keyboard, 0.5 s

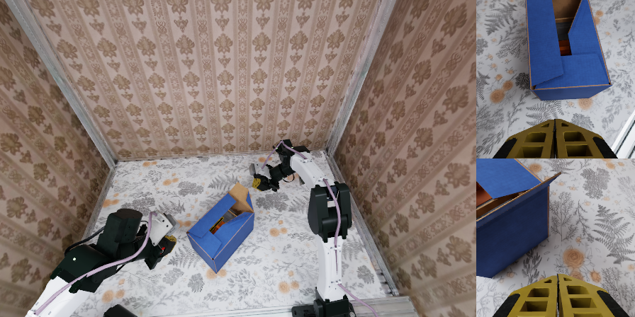R 63 745 531, -75 66 -5, -11 -6 99, 0. L -205 653 268, 50 73 47, 69 0 -73, 0. Camera 896, -1 74 67, 100 1 0

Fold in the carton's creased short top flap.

R> a16 f2 w5 q1 L> a9 r6 s9 i1 q3 l1
